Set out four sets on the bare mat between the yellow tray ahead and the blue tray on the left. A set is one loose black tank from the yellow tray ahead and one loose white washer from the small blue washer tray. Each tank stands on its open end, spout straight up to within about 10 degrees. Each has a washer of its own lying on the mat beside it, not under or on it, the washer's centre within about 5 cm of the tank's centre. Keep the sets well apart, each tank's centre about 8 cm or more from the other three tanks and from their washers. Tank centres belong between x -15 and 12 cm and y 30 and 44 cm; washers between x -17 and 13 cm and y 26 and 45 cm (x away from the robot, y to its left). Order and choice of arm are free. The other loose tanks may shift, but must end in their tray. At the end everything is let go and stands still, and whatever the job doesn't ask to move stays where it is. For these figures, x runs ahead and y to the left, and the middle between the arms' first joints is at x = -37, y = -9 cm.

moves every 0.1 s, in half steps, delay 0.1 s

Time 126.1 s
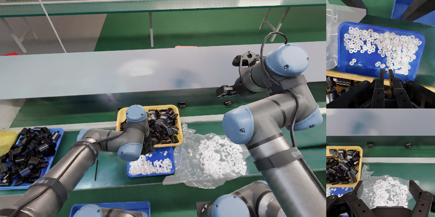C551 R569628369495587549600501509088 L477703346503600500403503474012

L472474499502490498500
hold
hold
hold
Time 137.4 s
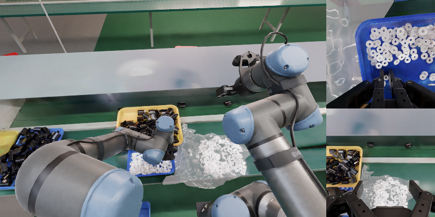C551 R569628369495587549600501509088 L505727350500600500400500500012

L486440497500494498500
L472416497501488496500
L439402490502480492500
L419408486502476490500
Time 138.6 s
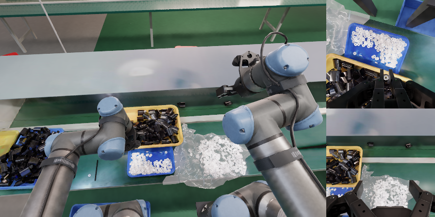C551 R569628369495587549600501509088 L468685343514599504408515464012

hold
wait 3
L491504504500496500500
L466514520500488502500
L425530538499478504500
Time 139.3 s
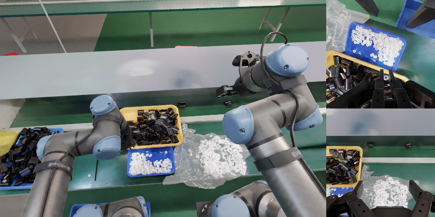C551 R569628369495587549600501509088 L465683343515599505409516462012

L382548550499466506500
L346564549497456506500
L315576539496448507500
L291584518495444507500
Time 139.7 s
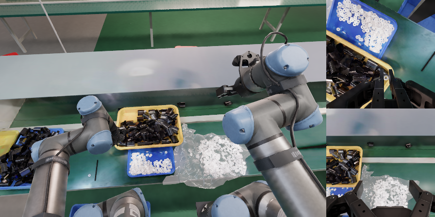C551 R569628369495587549600501509088 L444692351511599507419513443012

L278588489495440507500
L278590458493438507500
L288590430493438507500
L308586407491440504500
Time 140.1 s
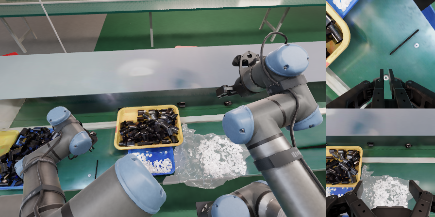C551 R569628369495587549600501509088 L405708349504600506445507417012

L334580392491444502500
L365570390491450502500
L396558398493458503500
L429542417496468501500
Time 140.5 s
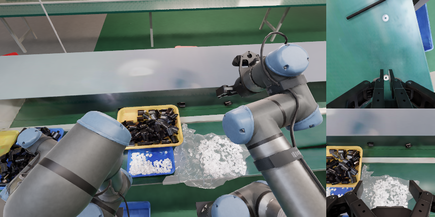C551 R569628369495587549600501509088 L376722330501600501476502403012

L458526445498480502500
L483512474498492500500
L495502493
L498500500
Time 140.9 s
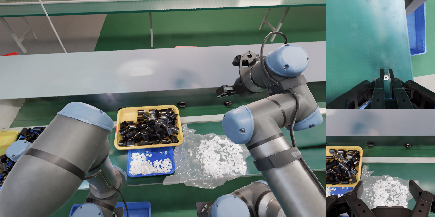C551 R569628369495587549600501509088 L369726321500600500488500401012

hold
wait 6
L500502500
L500504500
L500506500
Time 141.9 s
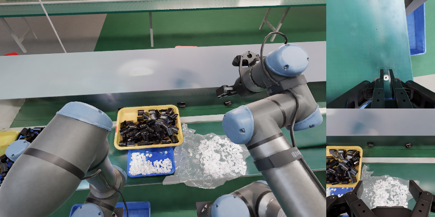C551 R569628369495587549600501509088 L369726321500600500488500401012

L502506498
L502506498
L502506498
L502508500
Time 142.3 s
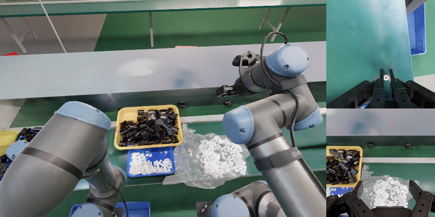C551 R569628369495587549600501509088 L369727321500600500488500401012

L502508500
L502506500
hold
hold
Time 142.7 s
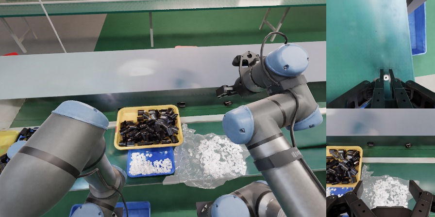C551 R569628369495587549600501509088 L369728322500600500488500401012

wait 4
L500500498500500500507
L500500498500500500507
L500492500500500500507
L500482500
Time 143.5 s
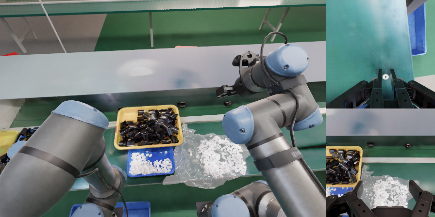C551 R569628369495587549600501509088 L369728321501600500488500401018

L513448507500504502500
L524420511500510502500
L554402525497518504500
L575406531495522503500
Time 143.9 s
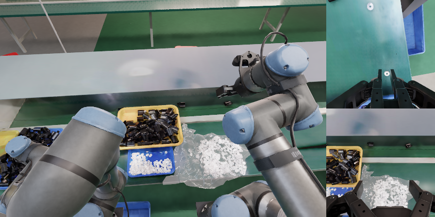C551 R569628369495587549600501509088 L372719323500600499484499401019

L594410539495524505500
L593410537497524506500
L593410537497524504500
L593410537495524503500
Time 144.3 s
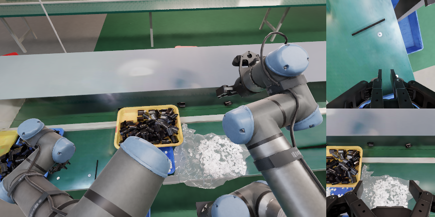C551 R569628369495587549600501509088 L388703329497600497470496405019

L592410538495524503500
L592412538495524505500
L558442526497516504500
L526474511500506502500
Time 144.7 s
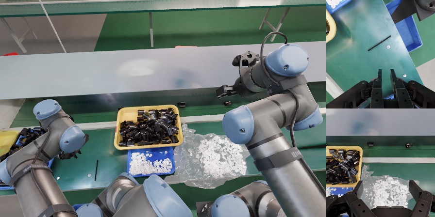C551 R569628369495587549600501509088 L405687336494600494456492410019

hold
hold
hold
hold
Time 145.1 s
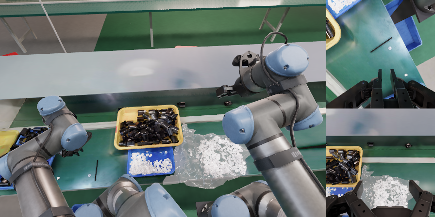C551 R569628369495587549600501509088 L406686336494600494455492411019

L504500503500502500500
L517504516500510498500
L539510530500518498500
L564518547502528498500
L587522556502534498500
L611530558502542498500
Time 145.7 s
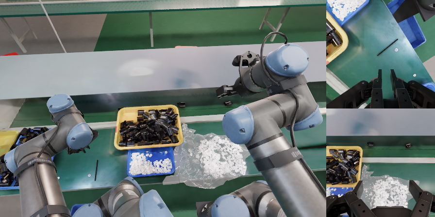C551 R569628369495587549600501509088 L414688342494600496445493417019

L634534557501546496500
L653536550501552496500
L668538537501554496500
L677538522501556496500
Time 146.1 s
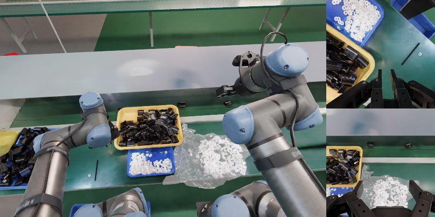C551 R569628369495587549600501509088 L438694352495600498423495437019

L681542503501554496500
L680542484499552496500
L671540468501550496500
L657538457499546496500
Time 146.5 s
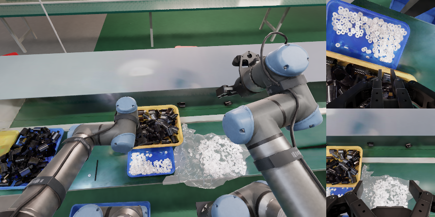C551 R569628369495587549600501509088 L470701352497600500406498466019

L636534451499540496500
L612528451498532498500
L581520459500526498500
L550514471500516500500
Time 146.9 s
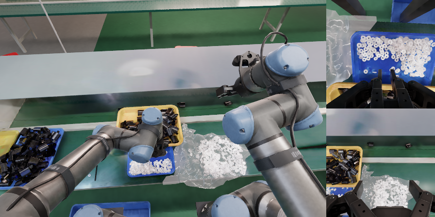C551 R569628369495587549600501509088 L494707344500600500401500489019

L521506488500508500500
L507502497
hold
hold
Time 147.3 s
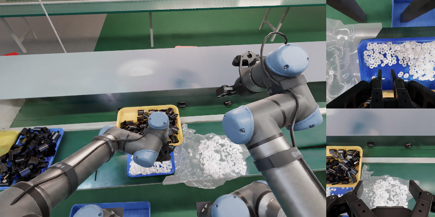C551 R569628369495587549600501509088 L498708341500600500400500494019

hold
L512516513
L537560538
L563602553
L558602546
L532558523
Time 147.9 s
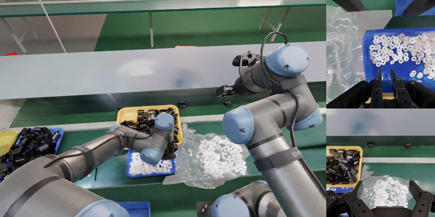C551 R569628369495587549600501509088 L505720347500600500400500494019

L509516506
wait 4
L500504500
L500508500
L500508500
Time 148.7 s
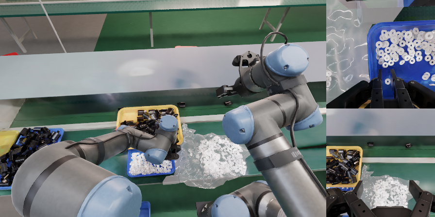C551 R569628369495587549600501509088 L508724349500600500400500494019

L498508498
L498508498
L498510498
L498510500
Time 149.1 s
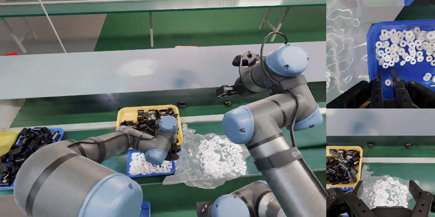C551 R569628369495587549600501509088 L508725349500600500400500494019

L498508500
L498508500
L500508498
L500508498
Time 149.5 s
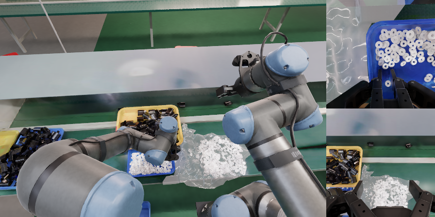C551 R569628369495587549600501509088 L508726349500600500400500494019

L500508498
L498508498
L498508498
L499506496
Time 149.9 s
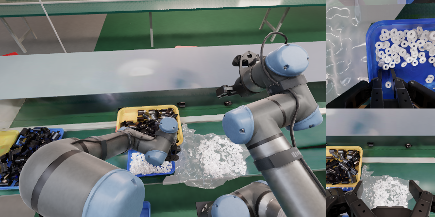C551 R569628369495587549600501509088 L508727349500600500400500494019

L499504496
L499504494
L499502496
hold
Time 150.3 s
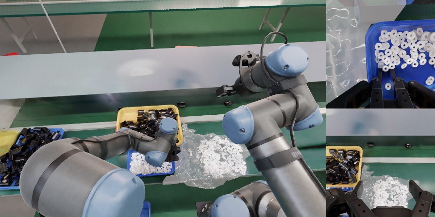C551 R569628369495587549600501509088 L508728349500600500400500494019

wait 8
L500500500500500500492
L500500500500500500492
L500500500500500500492
hold
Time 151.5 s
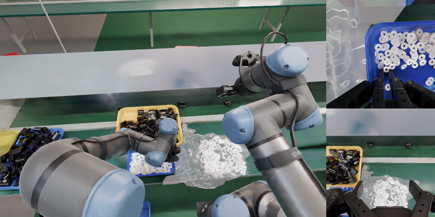C551 R569628369495587549600501509088 L508728348500600500400500494012

L502498502
L501498506
L500492508
L498486508
L499476504
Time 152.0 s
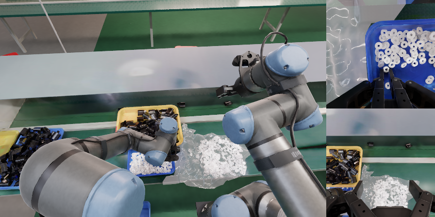C551 R569628369495587549600501509088 L508727349500600500400500494012

L502468502
L487442502500494498500
L471418500500486498500
L441408501500476498500
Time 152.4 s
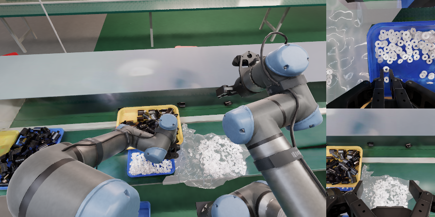C551 R569628369495587549600501509088 L506720349500600500400500493011

L425414499500472498500
L413422499501470496500
L413422497501470496500
L411424497499470496500
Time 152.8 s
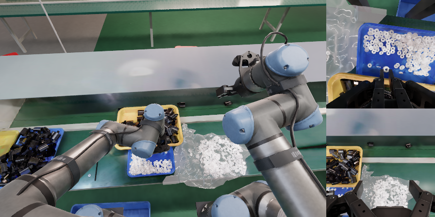C551 R569628369495587549600501509088 L493705349502600500403502476011

L411424497498470498500
L411422499501470496500
L413422497500470498500
L413420499501470496500
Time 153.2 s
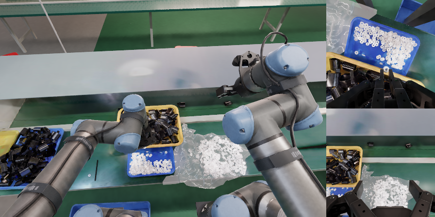C551 R569628369495587549600501509088 L477691348503600500409503458011

L413422499500470498500
L443450499500480498500
L476478499500490500500
hold
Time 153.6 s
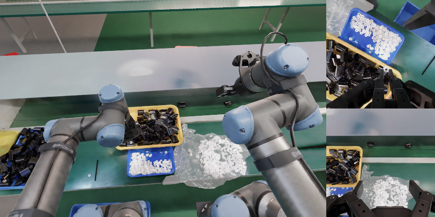C551 R569628369495587549600501509088 L464680348505600501417504444011

hold
hold
hold
hold
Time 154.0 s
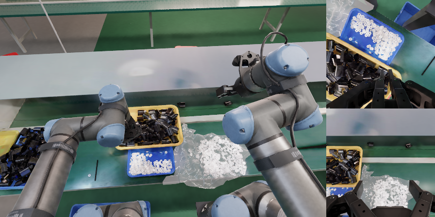C551 R569628369495587549600501509088 L464680348505600501417504444011

hold
hold
L500500500500502500507
L500500500500502500507
L500500500500500500507
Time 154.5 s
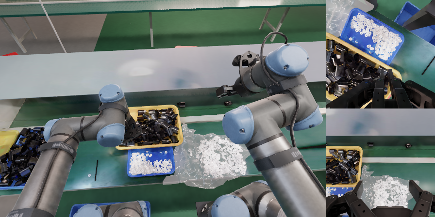C551 R569628369495587549600501509088 L464680348505600501417504444014

hold
hold
hold
hold
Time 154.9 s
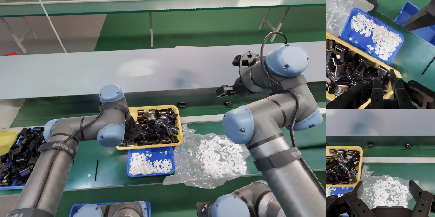C551 R569628369495587549600501509088 L464680348505600501417504444018

L496510501500494498500
L487534502501476494500
L475572503500448488500
L467602500500424482500
L462620495498408477500
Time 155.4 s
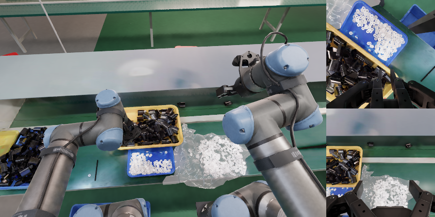C551 R569628369495587549600501509088 L461687349509600503430508429018

L464624487499402475500
L469618482498402477500
L476602479498412477500
L485580481498428481500
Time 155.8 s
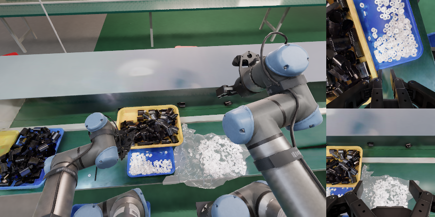C551 R569628369495587549600501509088 L455709347519598511484514402018

L492550486499454485500
L500524492499480494500
L499506496
hold
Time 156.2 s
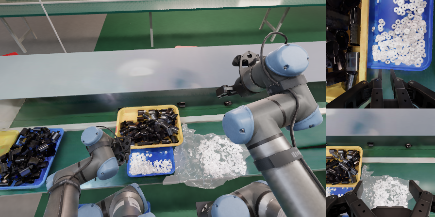C551 R569628369495587549600501509088 L453717345523596516511513402018

hold
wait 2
L502502500500500500506
L502502500500500500506
L500500500500500500505
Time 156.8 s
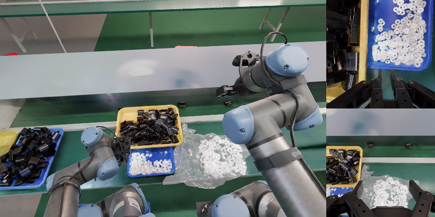C551 R569628369495587549600501509088 L453717344523596516511514402021

hold
hold
hold
hold
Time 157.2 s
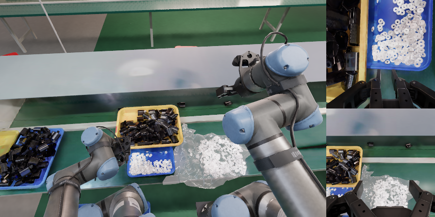C551 R569628369495587549600501509088 L453717344523596516511513402023

hold
L500500500502508502500
L502502500504518503500
L502502500503528505500
L502504500505536505500
L500504500505544507500
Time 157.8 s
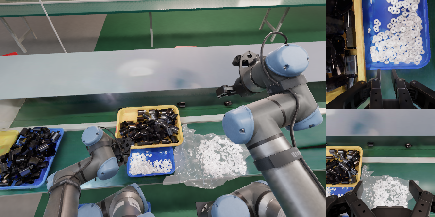C551 R569628369495587549600501509088 L454717344523596515499515401023

L500506498507550507500
L502504500507556507500
L502506498509560508500
L502506500509564508500
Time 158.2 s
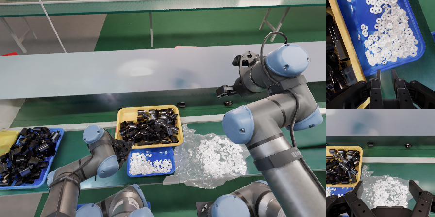C551 R569628369495587549600501509088 L454718344523597511468519407023

L502506498511566508500
L502506500509566508500
L502506498509566508500
L502506498509566506500
